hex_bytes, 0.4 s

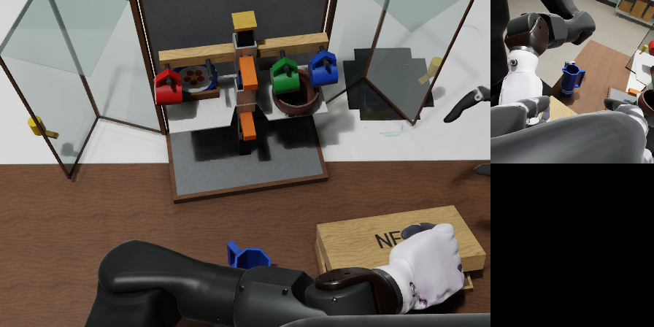R 239 557 313, -84 43 -32, -43 -19 88, 56, tips -25 82 166, -28 157 171, -36 102 114, -47 103 106, -63 105 95. L 219 753 243, -5 93 37, 99 0 14, 0, tips 15 115 151, 13 146 148, 27 113 100, 43 111 100, 65 111 101. Camera 858, 0 89 46, 100 0 0

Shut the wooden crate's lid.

8088058067FE80D7F75258008008008008008008008008008008008008008008006B780190480A88C802FFF800800800800800800800800800800800800800800800
